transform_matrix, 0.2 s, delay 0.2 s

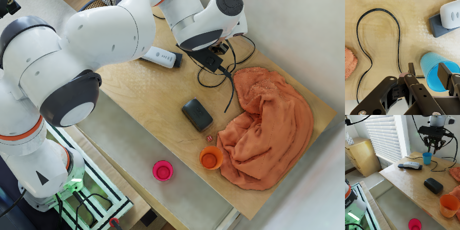R 587 -50 148, 2 16 -99, -18 97 15, 40. Camera 163 -351 1281, 17 17 -97, 72 -69 0
matrix: -0.983 -0.180 0.016 0.587 -0.176 0.972 0.157 -0.050 -0.044 0.151 -0.988 0.148; gripper: 0.040

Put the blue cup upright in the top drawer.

matrix: -0.971 -0.237 -0.035 0.623 -0.240 0.962 0.128 -0.029 0.004 0.133 -0.991 0.154; gripper: 0.039
